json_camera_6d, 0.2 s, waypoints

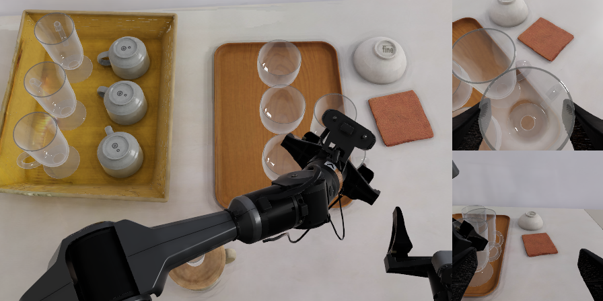R 300 95 676, 2 -81 58, 100 -1 -4, 100. L 189 10 785, 42 -23 88, 80 56 -24, 70. Camera 863, -1 -40 -92
{"right": {"position": [0.300, 0.095, 0.676], "rotation": [-0.040, -0.581, -0.813, 0.999, -0.008, -0.043], "gripper": 0.100}, "left": {"position": [0.189, 0.010, 0.785], "rotation": [0.431, -0.799, -0.419, 0.796, 0.556, -0.240], "gripper": 0.070}}

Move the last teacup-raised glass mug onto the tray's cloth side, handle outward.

{"right": {"position": [0.300, 0.095, 0.676], "rotation": [-0.040, -0.581, -0.813, 0.999, -0.008, -0.044], "gripper": 0.100}, "left": {"position": [0.189, 0.010, 0.785], "rotation": [0.431, -0.800, -0.418, 0.796, 0.555, -0.241], "gripper": 0.052}}
